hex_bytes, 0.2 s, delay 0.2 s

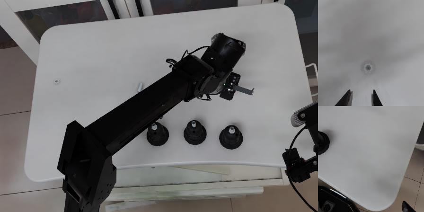R 200 734 231, -23 81 53, 92 0 40, 84. L 39 793 411, 19 88 43, 90 1 -43, 24. Camera 849, -12 90 41, 99 13 0

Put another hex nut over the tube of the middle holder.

80080080080080080007581780782D7C77F3838B8D
